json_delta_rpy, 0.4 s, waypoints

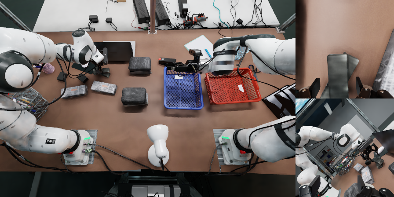R 404 -68 292, 1 100 0, 71 -1 -71, 73. L 538 415 68, 0 0 -100, -100 -8 0, 69. Camera -11 34 933, 32 2 -95, 0 -100 -2

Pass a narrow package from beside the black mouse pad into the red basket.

{"right": {"rotation": {"roll": 0.0, "pitch": 0.0, "yaw": -0.1}}, "left": {"position": {"x": 1.2, "y": -4.1, "z": -30.4}, "rotation": {"roll": 0.1, "pitch": 0.1, "yaw": 1.2}, "grip": 0.79}}
